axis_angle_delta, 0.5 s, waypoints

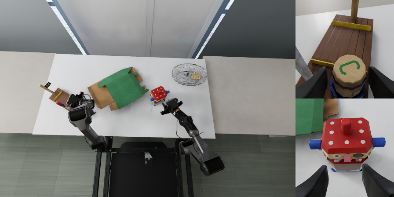R 286 -150 187, 65 40 -64, 51 -86 -2, 45. L 309 575 69, 22 84 -50, 97 -25 1, 56. Camera 0 0 1108, 32 -2 -95, 3 -100 3

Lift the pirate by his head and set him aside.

right position: 3.6 2.1 1.4; rotation: -0.03 -0.44 -0.90 2.5; gripper: 4.5
left rotation: -0.93 -0.29 -0.24 0.1; gripper: 5.6
